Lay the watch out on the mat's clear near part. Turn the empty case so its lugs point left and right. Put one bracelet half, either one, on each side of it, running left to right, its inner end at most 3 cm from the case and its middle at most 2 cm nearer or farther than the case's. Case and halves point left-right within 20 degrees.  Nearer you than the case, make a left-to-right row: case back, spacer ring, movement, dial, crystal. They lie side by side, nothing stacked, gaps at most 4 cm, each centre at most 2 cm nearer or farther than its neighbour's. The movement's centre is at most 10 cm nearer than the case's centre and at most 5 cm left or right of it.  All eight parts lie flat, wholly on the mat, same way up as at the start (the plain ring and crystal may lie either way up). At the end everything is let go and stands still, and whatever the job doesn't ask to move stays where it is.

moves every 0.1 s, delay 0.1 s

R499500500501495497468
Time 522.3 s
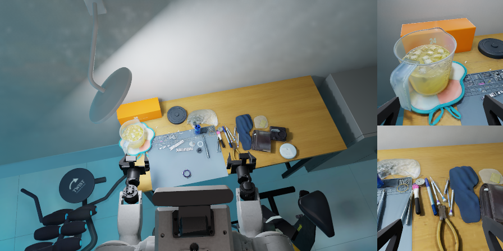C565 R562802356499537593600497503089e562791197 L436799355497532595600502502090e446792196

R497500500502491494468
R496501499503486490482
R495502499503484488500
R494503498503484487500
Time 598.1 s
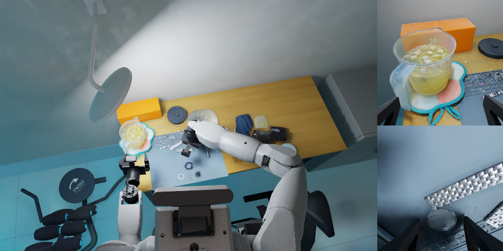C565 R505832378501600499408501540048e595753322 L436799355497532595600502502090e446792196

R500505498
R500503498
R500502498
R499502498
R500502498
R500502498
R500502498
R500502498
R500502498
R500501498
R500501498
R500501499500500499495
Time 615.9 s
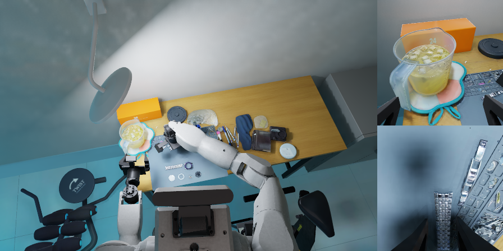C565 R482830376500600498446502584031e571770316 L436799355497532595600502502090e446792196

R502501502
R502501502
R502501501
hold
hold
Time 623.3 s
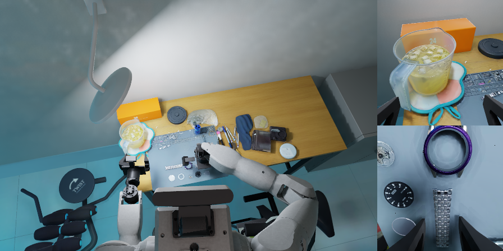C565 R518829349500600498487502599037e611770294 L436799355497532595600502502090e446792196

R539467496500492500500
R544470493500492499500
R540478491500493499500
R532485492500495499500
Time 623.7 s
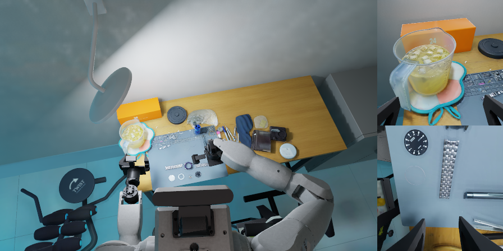C565 R532815349500600499476501597037e622761292 L436799355497532595600502502090e446792196

R524491493499496499500
R518493494499496500500
R511496496e512486498
R510498496500498500500e511486499
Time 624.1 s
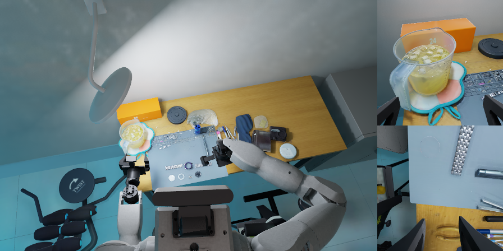C565 R540812347500600498469502595037e630755288 L436799355497532595600502502090e446792196

R512496498
R511493501501498500500
R509496499
R509498498499498500500
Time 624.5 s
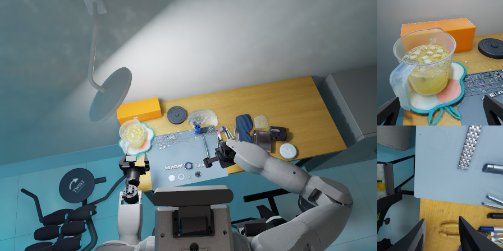C565 R543812346500600498467502594037e633752287 L436799355497532595600502502090e446792196

R509498498499498500500e509487500
R509497498500498500500e509486500
R508495501
R504495503
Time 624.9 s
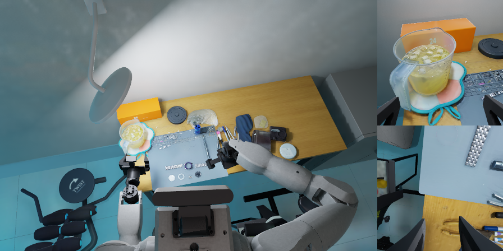C565 R546811345500600498464502593037e636749287 L436799355497532595600502502090e446792196

R502499499
hold
hold
hold
hold
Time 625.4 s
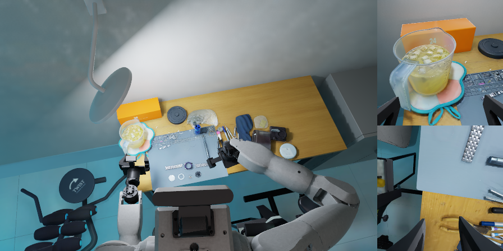C565 R546810345500600498464502593037e636748287 L436799355497532595600502502090e446792196

hold
hold
hold
hold
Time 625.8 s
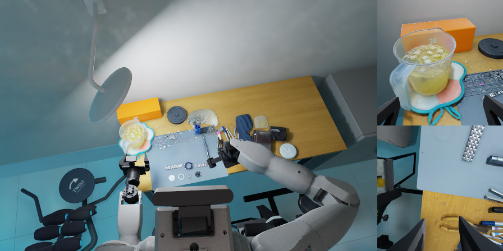C565 R547810345500600498464502593037e637748287 L436799355497532595600502502090e446792196

hold
hold
hold
hold
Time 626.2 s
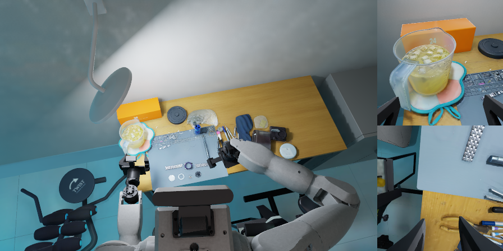C565 R547810345500600498464502593037e637748287 L436799355497532595600502502090e446792196

done
